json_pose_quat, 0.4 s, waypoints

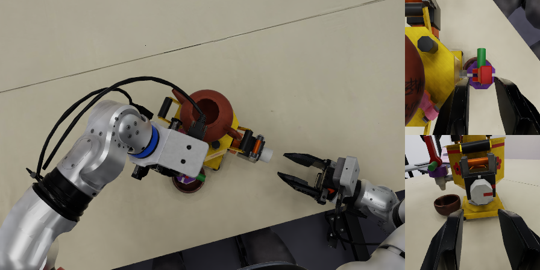R 210 -135 87, 57 82 3, 82 -56 -13, 33. L 242 44 169, -27 -41 -87, -82 57 -1, 23. Camera 139 34 833, 21 -5 -98, -22 -97 0
{"right": {"position": [0.210, -0.135, 0.087], "rotation": [0.376, -0.636, -0.281, -0.612], "gripper": 0.033}, "left": {"position": [0.242, 0.044, 0.169], "rotation": [0.220, 0.449, -0.858, 0.122], "gripper": 0.023}}

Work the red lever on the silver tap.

{"right": {"position": [0.203, -0.148, 0.090], "rotation": [0.376, -0.629, -0.281, -0.619]}, "left": {"position": [0.239, 0.043, 0.161], "rotation": [0.226, 0.448, -0.857, 0.119], "gripper": 0.021}}
